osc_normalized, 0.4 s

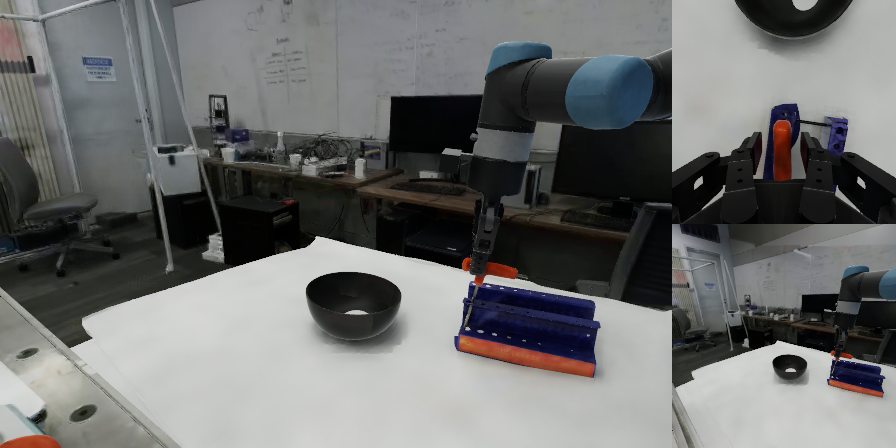R 609 -14 155, 6 9 -99, 50 -87 -5, 35. Camera 321 538 405, 71 -64 -31, -67 -74 -2

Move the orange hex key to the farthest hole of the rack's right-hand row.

[0.003, -0.001, -0.023, -0.004, 0.001, 0.000, 0.16]
